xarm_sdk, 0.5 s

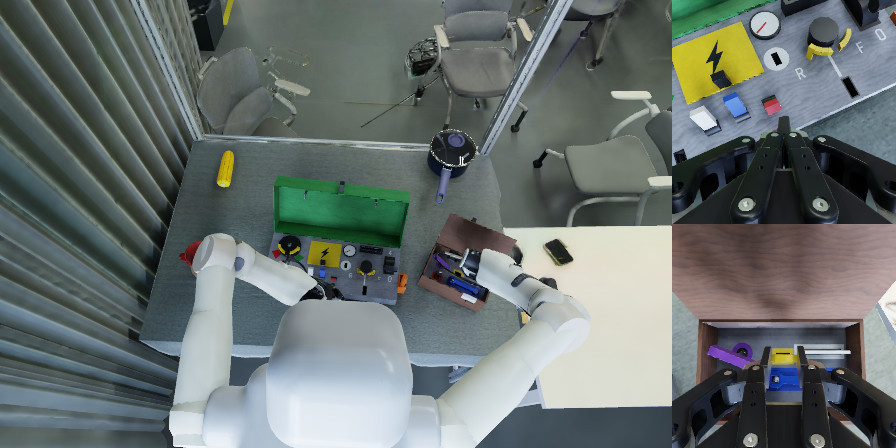R 467 -403 136, 41 -18 -90, -41 -91 0, 28. L 383 7 103, 46 -27 -85, -50 -87 0, 0. Camera -22 -19 1273, 47 2 -88, 5 -100 1
right.set_servo_cartesian([467.3, -402.9, 136.5, -179.8, -26.4, -24.3])
right.set_gripper_position(266)
left.set_servo_cartesian([383.4, 6.5, 102.7, 180.0, -32.1, -29.9])
left.set_gripper_position(0)

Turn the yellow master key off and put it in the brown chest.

right.set_servo_cartesian([466.5, -401.9, 96.2, -179.9, -26.1, -24.1])
right.set_gripper_position(1)
left.set_servo_cartesian([383.2, 6.9, 102.8, 180.1, -32.1, -30.1])
